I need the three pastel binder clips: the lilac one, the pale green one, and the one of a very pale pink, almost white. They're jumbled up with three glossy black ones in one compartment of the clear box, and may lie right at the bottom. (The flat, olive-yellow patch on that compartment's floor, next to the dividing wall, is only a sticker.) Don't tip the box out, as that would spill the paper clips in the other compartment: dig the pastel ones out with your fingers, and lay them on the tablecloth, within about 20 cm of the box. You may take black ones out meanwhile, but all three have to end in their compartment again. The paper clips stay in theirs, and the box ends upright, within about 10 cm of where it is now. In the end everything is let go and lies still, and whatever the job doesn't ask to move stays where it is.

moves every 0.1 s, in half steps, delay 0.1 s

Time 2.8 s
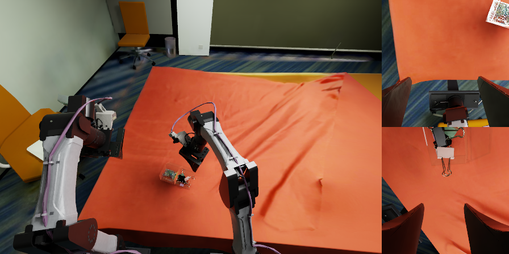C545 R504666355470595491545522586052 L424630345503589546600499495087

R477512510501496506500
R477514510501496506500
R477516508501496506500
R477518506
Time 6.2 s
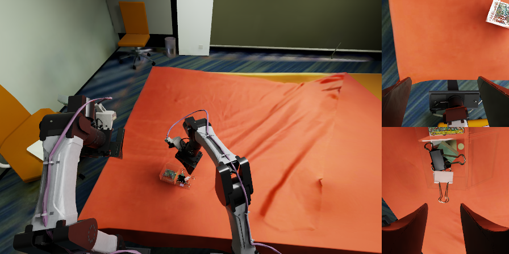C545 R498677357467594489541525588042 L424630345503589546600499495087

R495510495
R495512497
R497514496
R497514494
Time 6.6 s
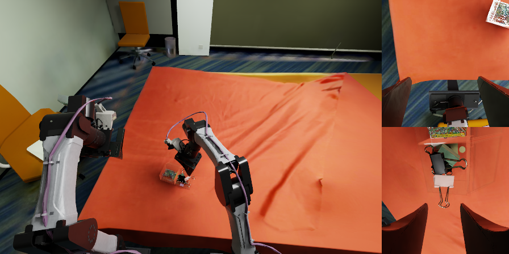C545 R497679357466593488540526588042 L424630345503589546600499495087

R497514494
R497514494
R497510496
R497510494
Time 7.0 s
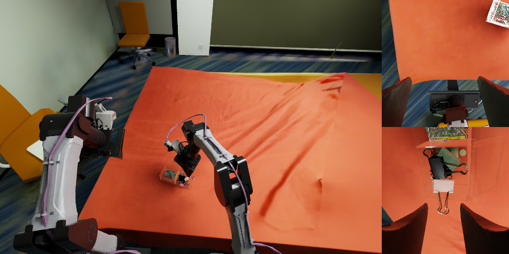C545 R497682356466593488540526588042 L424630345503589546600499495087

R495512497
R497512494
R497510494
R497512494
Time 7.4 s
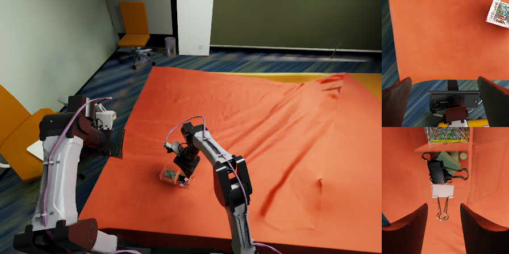C545 R496684356466593488539526589042 L424630345503589546600499495087

R497510494
R495510495
R495510495
R497510494
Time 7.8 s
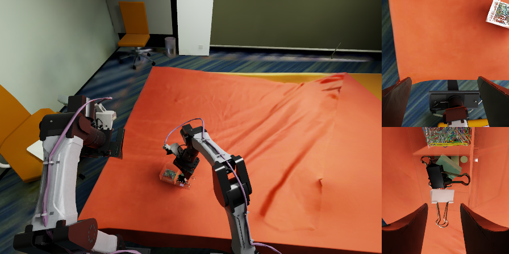C545 R495687356466593488538525589042 L424630345503589546600499495087

R497512494
R497512494
R497512494
R497514492
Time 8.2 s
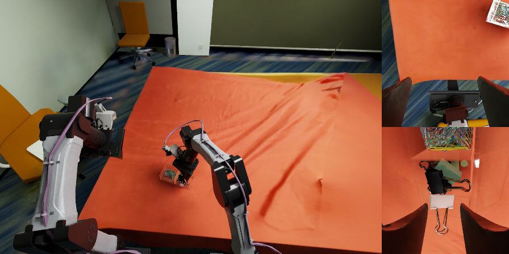C545 R495689355466593488538525589042 L424630345503589546600499495087

R497514494
R497514494
R499508496
R499504496
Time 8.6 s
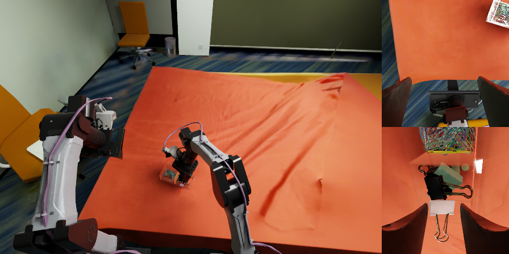C545 R494691355466593488538525589042 L424630345503589546600499495087

R499504496
R501504496
R501502496
R502502498
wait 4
R502502498498502500460
R502502498498500500460
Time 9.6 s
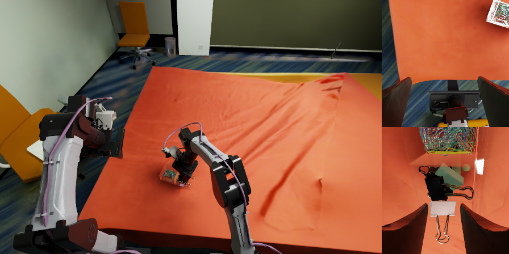C545 R494691355466593488538525589037 L424630345503589546600499495087

R502502498498500500469
R502502498498500500469
R502502498498500500469
R491488508
R482474515
R477458520
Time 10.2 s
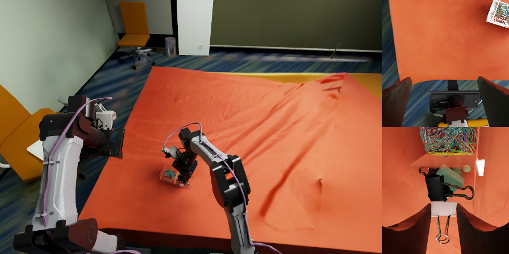C545 R493691355466593487539527588032 L424630345503589546600499495087

R477448518
R482440515507500503490
R486438512
R489430510
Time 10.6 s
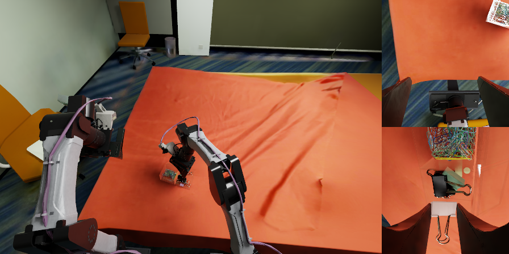C545 R491686356466593486538527588032 L424630345503589546600499495087

R491422510
R492442511
R492468511
R497488505
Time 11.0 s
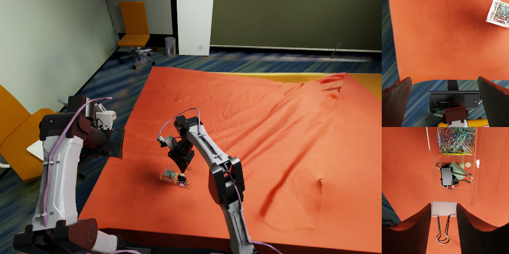C545 R489675357466593488538526589032 L424630345503589546600499495087

R498494500
R498490500
R498490500
R498490502
R500490502
R498490502
R498488502
R498488502
R498488502
R498488502
R498488502
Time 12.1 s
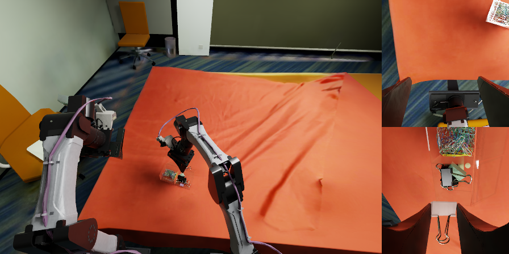C545 R489675357466593487538526589032 L424630345503589546600499495087

R498490502
R498492502
R498492502
R498492502
R498492502
R498492502
R498492502
R498492502
R500492502
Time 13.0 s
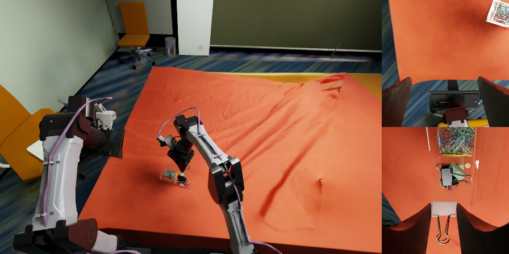C545 R489674358466593488538526589032 L424630345503589546600499495087

R500496502
hold
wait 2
R494498489502516498490
R490498477504532497490
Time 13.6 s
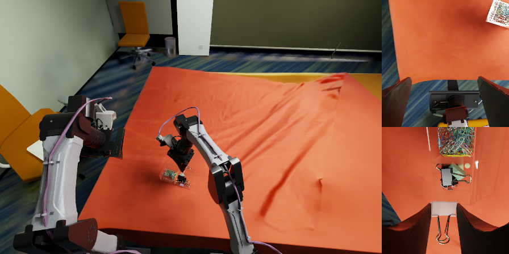C545 R489674358465593488539526588032 L424630345503589546600499495087

R490496461503544495490
R493474455507550495490
R493462459511554494490
R496466460511556492490
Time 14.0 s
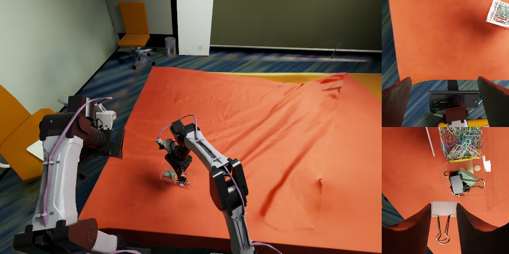C545 R486678353466594493552525581032 L424630345503589546600499495087

R498478460509558490490
R500486462509558490490
R500488464509558490490
R500488465509560490490
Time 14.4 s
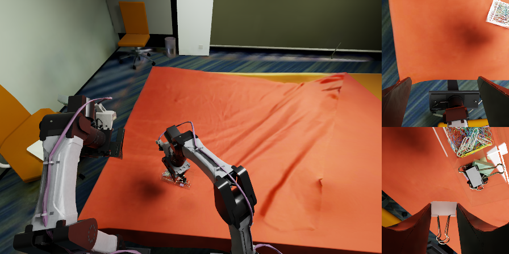C545 R482676346470595505574520565032 L424630345503589546600499495087

R501492469511560490490
R501496471511560490490
R505504479511560490490
R506510485511560492490
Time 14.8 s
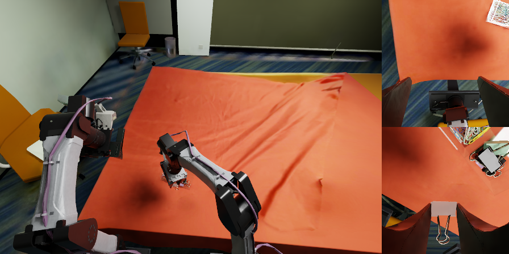C545 R480677340476596512587516547032 L424630345503589546600499495087

R511516492511560492490
R514518498511560490490
R515520504513560490490
R515526508513558490490
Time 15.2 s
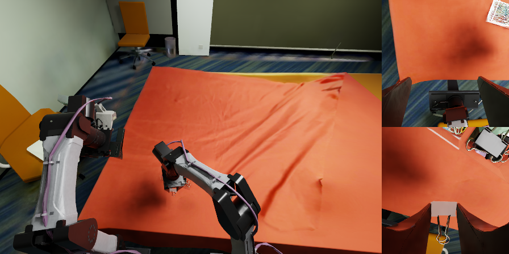C545 R479683337487597519598509519032 L424630345503589546600499495087

R515540508511542492490
R516548510509528494490
R517550505505516493490
R519546503503508493490
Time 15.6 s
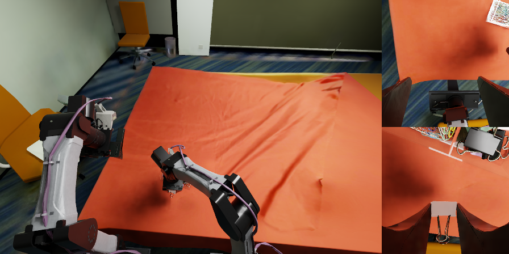C545 R478687337492597524600508501032 L424630345503589546600499495087

R517542503503506493490
R516536501503504493490
R517532503503504493490
R516530501503502491490
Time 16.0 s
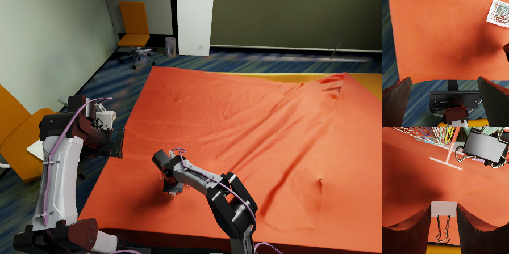C545 R478692338492597524600508498032 L424630345503589546600499495087

R518530501503502491490
R518524501503502493490
R518524501503502493490
R516522501503502493490
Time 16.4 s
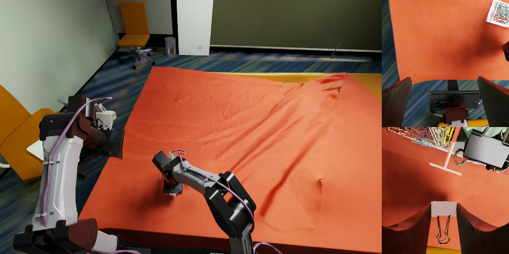C545 R478695338493597524600508498032 L424630345503589546600499495087

R516520501503502493514
R518518501503502493512
R518514501503502493510
R518514501503502493500
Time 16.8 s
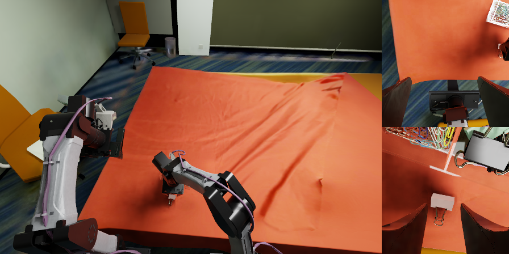C545 R478696338493597524600508498043 L424630345503589546600499495087

R518512501503502493500
R518512501503502493500
R516512501503502493500
R518512501503502493500
R516514501503502493500
R516514501503502493500
R518512501503502493500
R518512501503502493500
R516512501503502493500
R516512501505502493500
R516512501505502493500
R518512501503502493500
R518512501503502493500
R516512501503502493500
R516512501503502493500
R516512501503502493500
R516512501503502493500
R516512501503502493500
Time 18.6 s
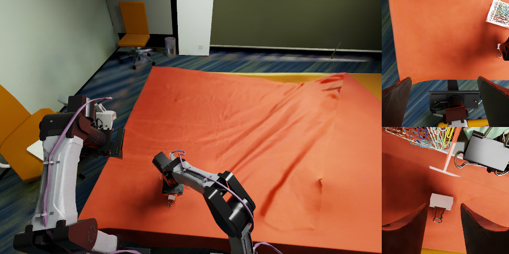C545 R478696338493597524600508498043 L424630345503589546600499495087

R514510502503502495500
R511506502
R507500503
R505498503
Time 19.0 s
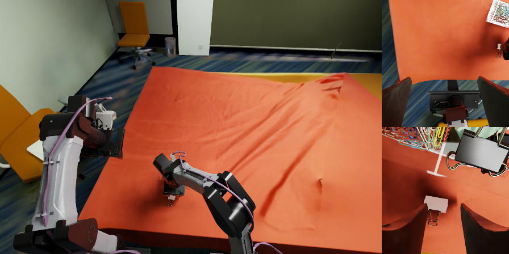C545 R480698337495597525600505498043 L424630345503589546600499495087

R503498504
R503498504
R503498504
R503498504
R503498504
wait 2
R497472505
R491446510
R486406514506508501488
R481376521514516502488
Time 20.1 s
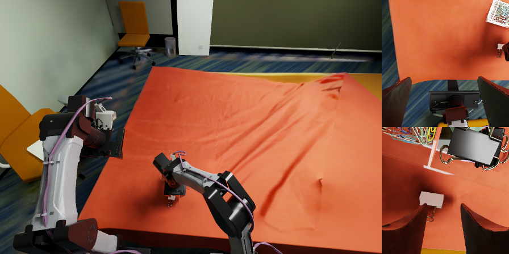C545 R481695336498597523600502497041 L424630345503589546600499495087

R496366537519524503492
R504360552523528504500
R519392570523528504500
R534426584521526505500
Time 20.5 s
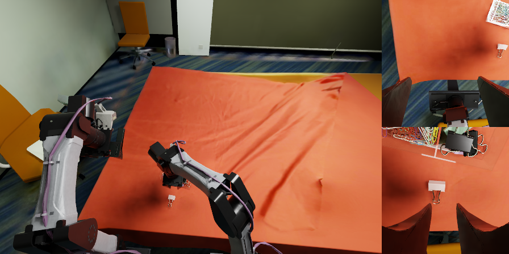C545 R481681339504597526599499489032 L424630345503589546600499495087

R548460581516524501500
R542488574512520498500
R532508562508516497500
R523518553506512497500
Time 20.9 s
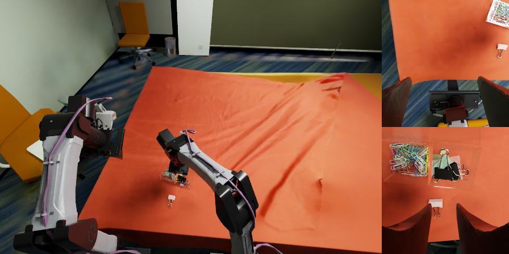C545 R488674352507594534597502475032 L424630345503589546600499495087

R516516548506510497500
R510504535506506499500
R502504526506504499500
R498506523
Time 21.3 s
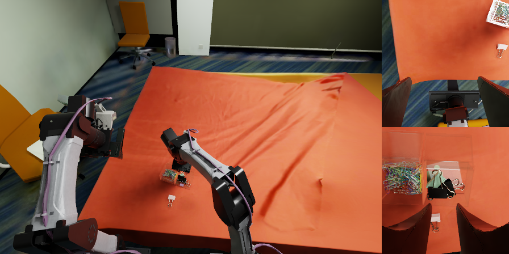C545 R490678357511593534596500471032 L424630345503589546600499495087

R497512519
R498518514
R502520510
R503522508
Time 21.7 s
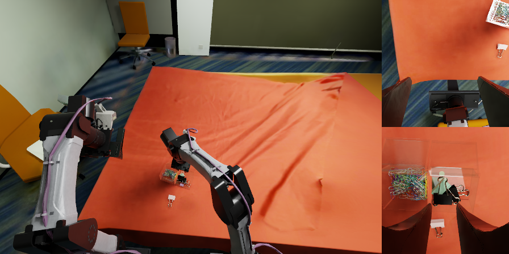C545 R489679360510592537596502471032 L424630345503589546600499495087

R505524505
R505522505
R507516503
R507512503
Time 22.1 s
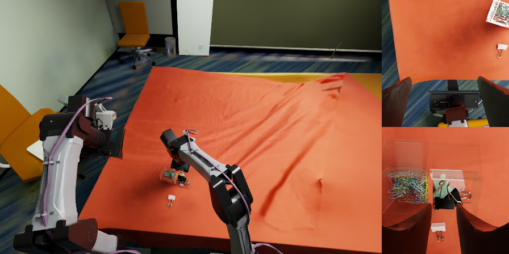C545 R489682360510592537596502471032 L424630345503589546600499495087

R507508503
R507508503
R507508503
R507508503
R507508503
R507508505
R507506505
R505506503
R505504503
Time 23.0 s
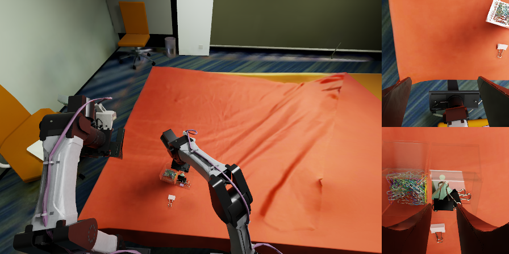C545 R489682361510593536595501470032 L424630345503589546600499495087

R505504503
R505504503
R503504504
R503504504
R502504502
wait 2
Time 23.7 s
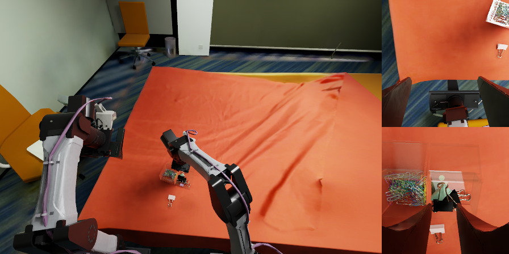C545 R489683361511593536595501470032 L424630345503589546600499495087

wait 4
R501506504498500502490
R501512506498500502490
R501512504496500503494
R500516500
R496518501
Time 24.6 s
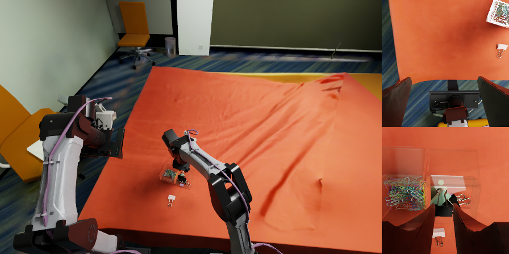C545 R490684362511593536595501469023 L424630345503589546600499495087

R496516499497498505500
R495518497495498505500
R495518497494498503500
R493514497
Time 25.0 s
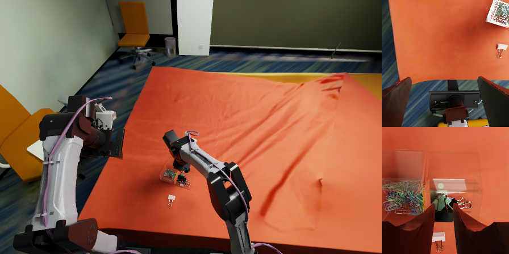C545 R490686363511593536595501468023 L424630345503589546600499495087

R493518495
R493518495
R495516495
R495512493
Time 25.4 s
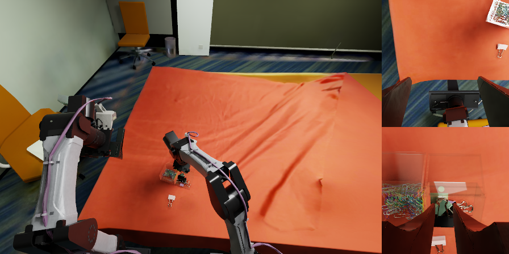C545 R490689363511593536595501468023 L424630345503589546600499495087

R495506495
R495504495
R493502495
R493502495
R493502495
R493502495
R495502495
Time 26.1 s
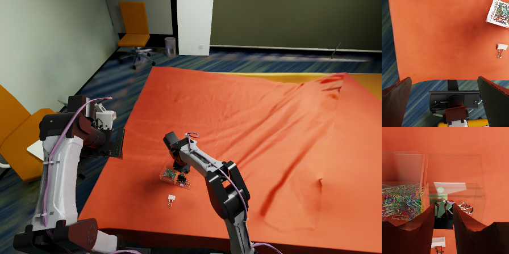C545 R490689363511593535595501468023 L424630345503589546600499495087

R495502495
R497502496
R497502496
hold
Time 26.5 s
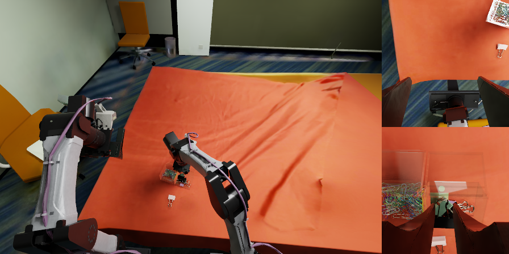C545 R490690363510593534595502468023 L424630345503589546600499495087

hold
hold
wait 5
R500500500500500500477
R500498500500500500477
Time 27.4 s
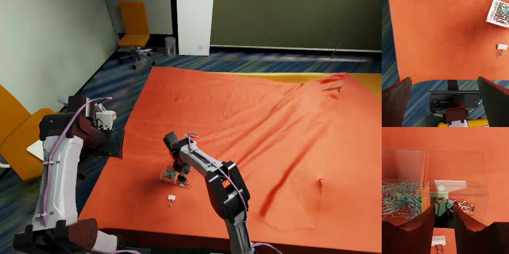C545 R490690362509594534595502469018 L424630345503589546600499495087

R500498500500500500487
R498498500500500500487
R500498500500500500487
R495484505
R491470508
R489454508
R487440508507500503490
